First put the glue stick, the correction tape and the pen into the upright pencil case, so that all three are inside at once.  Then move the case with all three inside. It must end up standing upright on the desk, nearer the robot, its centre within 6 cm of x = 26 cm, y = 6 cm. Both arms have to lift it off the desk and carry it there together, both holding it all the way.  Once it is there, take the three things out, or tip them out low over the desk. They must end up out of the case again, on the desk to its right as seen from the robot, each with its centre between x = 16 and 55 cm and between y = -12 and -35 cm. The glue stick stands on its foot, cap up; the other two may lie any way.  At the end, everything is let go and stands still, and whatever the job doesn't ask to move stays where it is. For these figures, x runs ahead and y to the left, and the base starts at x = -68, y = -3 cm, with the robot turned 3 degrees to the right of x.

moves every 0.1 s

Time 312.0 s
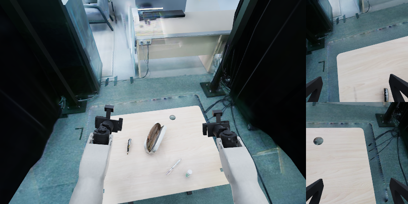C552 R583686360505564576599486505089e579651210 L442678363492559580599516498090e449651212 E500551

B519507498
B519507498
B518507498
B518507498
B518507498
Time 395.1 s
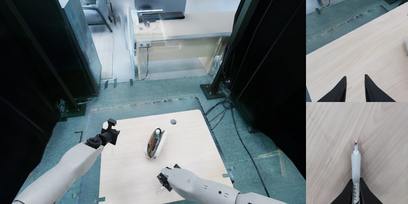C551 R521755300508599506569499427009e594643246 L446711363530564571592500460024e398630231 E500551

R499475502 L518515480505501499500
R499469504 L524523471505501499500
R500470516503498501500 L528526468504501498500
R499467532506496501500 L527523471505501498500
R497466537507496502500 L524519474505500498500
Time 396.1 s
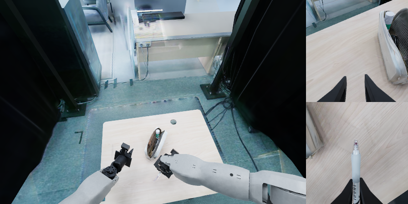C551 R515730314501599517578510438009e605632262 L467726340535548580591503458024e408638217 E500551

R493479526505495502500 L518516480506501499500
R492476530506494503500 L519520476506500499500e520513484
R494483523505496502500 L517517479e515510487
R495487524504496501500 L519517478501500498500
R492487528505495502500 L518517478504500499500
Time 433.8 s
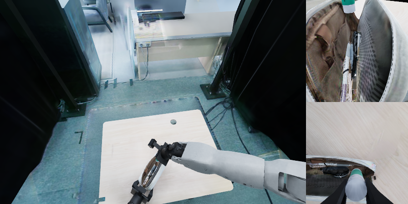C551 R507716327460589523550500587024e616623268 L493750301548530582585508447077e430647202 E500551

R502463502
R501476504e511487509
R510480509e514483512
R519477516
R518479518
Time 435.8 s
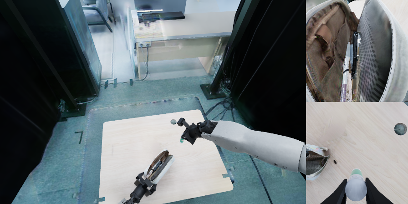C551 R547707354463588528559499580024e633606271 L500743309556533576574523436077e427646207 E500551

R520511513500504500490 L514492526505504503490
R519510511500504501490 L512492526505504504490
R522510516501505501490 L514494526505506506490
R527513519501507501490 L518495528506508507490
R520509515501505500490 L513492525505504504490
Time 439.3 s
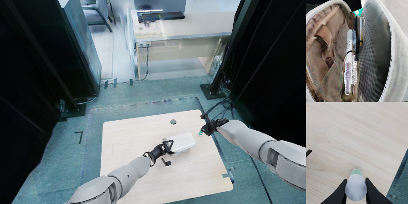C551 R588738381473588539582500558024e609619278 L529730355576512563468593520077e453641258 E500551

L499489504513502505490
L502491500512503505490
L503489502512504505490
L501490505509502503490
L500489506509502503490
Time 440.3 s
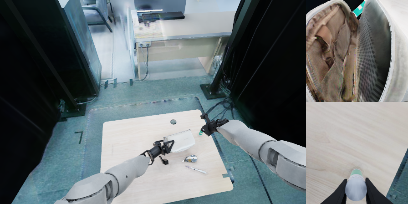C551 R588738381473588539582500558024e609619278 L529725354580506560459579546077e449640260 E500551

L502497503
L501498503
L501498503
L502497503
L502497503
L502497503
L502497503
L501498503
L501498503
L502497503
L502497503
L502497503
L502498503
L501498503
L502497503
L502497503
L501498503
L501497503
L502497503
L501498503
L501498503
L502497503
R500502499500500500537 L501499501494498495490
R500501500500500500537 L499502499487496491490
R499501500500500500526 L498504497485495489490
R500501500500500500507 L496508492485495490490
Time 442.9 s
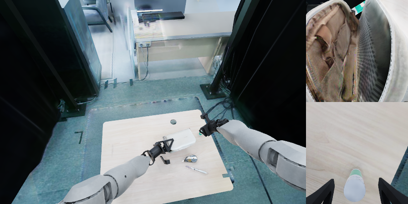C551 R589738381473588539582499557059e610618278 L528725355576508564466589530077e448641258 E500551

L496508492484495490490
L497506493484495489490
R502489496 L495505492485495489490
R505476493 L495504490485495490490
R511469490 L493503489485494489490
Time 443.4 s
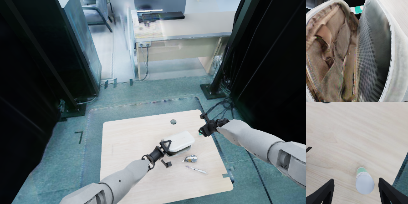C551 R587732378472588539581500559060e618615275 L526729351571514568481598499077e444643251 E500551

R516467492 L492503487486494488490
R515466492 L492504486487494489490
R512465491 L492503485487494490490
R506475494 L495500490492496492490
R507475494 L493500489492495492490e493506481
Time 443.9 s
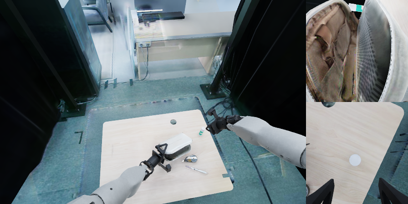C551 R594717374474588539582499557060e635606269 L521731344567519572498597476077e438645242 E500551

R505471491 L491501487489494491490e491506477
R502475492 L494498489493495491490
R507488498 L494504483491496492490
R506499501 L491504483488494490490
R499502500 L490500482487492488490
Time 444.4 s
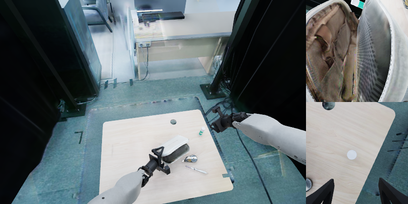C551 R597708373474588540582498557060e641602266 L517731338562523575517589459077e434646233 E500551

R497502499 L488503481486492488490
R496502499 L487505478487493487490
R497502499 L487506476489493486490
R497502499 L486507476489493486490
R497502499 L486508476488492486490
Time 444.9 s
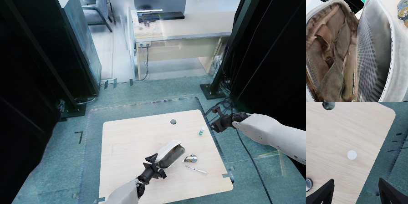C551 R597708373474588540582498557060e641602266 L510734327557527578543571444077e429647221 E500551

R497502499 L487508476488492486490
R497502499 L487508477489493486490
R498502499 L488508477489493486490
R498502500 L487508478489492486490
R499502500 L486509477490492486490
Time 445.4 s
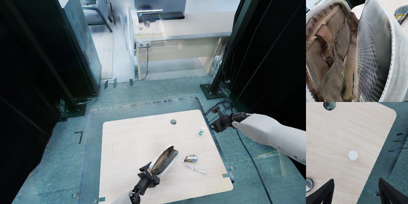C551 R596708373474588540582499557060e641602266 L503738316552530580566544439077e427646209 E500551

L485511474490493485490
L484513473491493485490
R500502500 L484513475492492486490
L490509484495495491490
R500502500 L492509488496496492490
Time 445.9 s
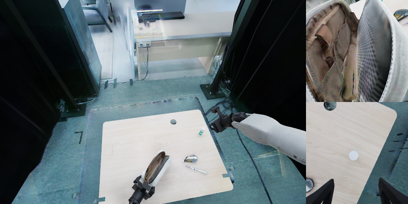C551 R596709373474588540582499557060e641602266 L496743304550531581580520443077e426645201 E500551

L494508489495496490490
L492508492495494491490
L496505495498496495490
L501507495
L502507499
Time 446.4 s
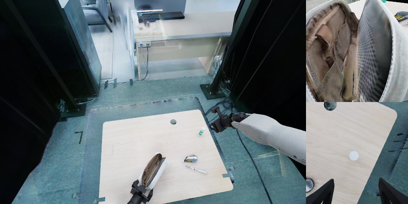C551 R596709373474588540582499557060e641602266 L493747300548531582585509447077e428646198 E500551

L501507501
L501507502
L501506503
L501507503
L501506503
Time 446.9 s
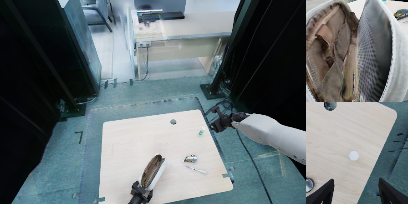C551 R596709373474588540582499557060e641602266 L493749300548530583585508448077e430647200 E500551

L501504502
L501502502
L501502502
L501502501
L501502501
L501502501
L501502501
L501502501
L501502501
L501502500
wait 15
L499502501500500500514
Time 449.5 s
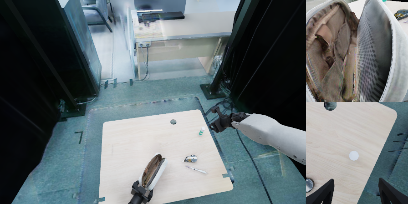C551 R596709373474588540582499557060e641602266 L493750300548529583585508448078e431647200 E500551

L500502500500500500514
L500501501500500500511
hold
hold
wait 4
L492497489
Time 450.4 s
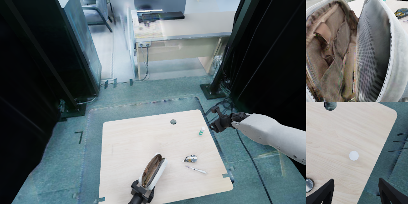C551 R596709373474588540582499557060e641602266 L494750300548529583585508448090e430646199 E500551

L486493478
L480493468
L476497464
L480490469
L484483476
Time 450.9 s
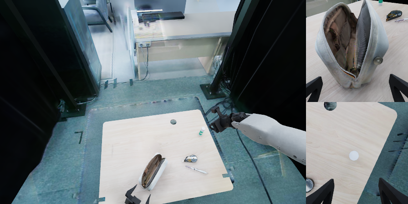C551 R596709373474588540582499557060e641602266 L487744287549529582585508447090e420641190 E500551

L488473481
L488468484
L490463486
L491462487e474479477
L494477491e486487484
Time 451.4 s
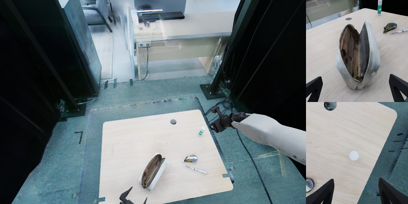C551 R596709373474588540582499557060e641602266 L482726283548529583585509448090e407632181 E500551

L497495493
L501504494
L500502499
L500502499
L500502499
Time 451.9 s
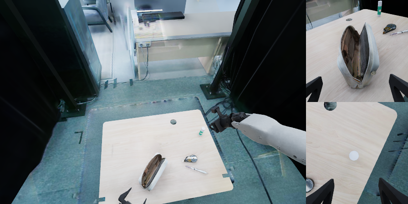C551 R596709373474588540582499557060e641602266 L482725281548529583585509448090e406631179 E500551

L499502500
L499502500
L500502499
L499502499
L499502499
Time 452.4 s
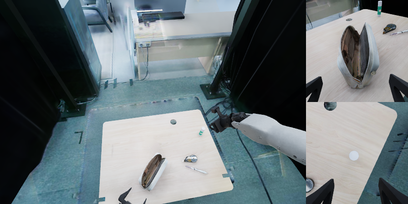C551 R596709373474588540582499557060e641602266 L482725281548529583585509448090e406631179 E500551

L500502500
L500502499
L499502500
L500502499
L500502499
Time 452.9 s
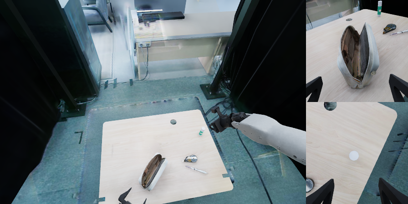C551 R596709373474588540582499557060e641602266 L482725281548529583585509448090e406631179 E500551

L499502500
L499502500
L500502499
L500502499
L499502499
L499502500
L500502500
L500502500
L499502499
L500502499
L500502499
L500502500
hold
hold
L500502500
done
